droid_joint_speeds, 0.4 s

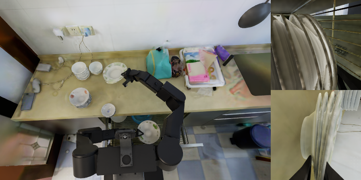R joints -73 20 67 -76 27 43 -12, 600 23 111, 45 72 -53, 28 45 85, 16. L joints 27 -22 -93 85 -69 -3 13, 191 -89 -247, -7 -86 -50, 5 50 -87, 71. Camera -11 -49 1021, 46 -2 -89, -7 -100 -1

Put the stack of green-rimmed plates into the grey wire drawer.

[0.09, 0.24, -0.11, -0.46, -0.14, 0.03, 0.13, 1.00, 0.00, 0.00, 0.00, 0.00, 0.00, 0.00, 0.00, 0.29]
